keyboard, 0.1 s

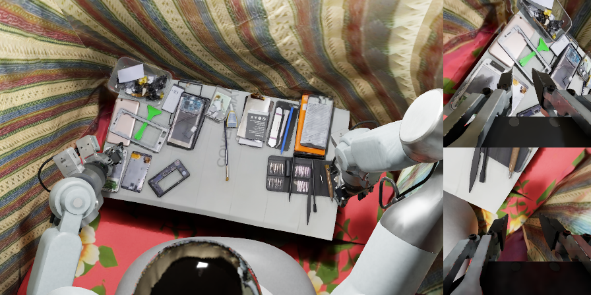R 327 1264 148, 16 96 -25, 92 -5 39, 44. L -291 1257 297, 12 81 58, 87 -36 33, 25. Camera 1369, -1 97 23, 100 1 0

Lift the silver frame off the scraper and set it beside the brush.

L> d5 f10 w5 k4 q1 l1 x1
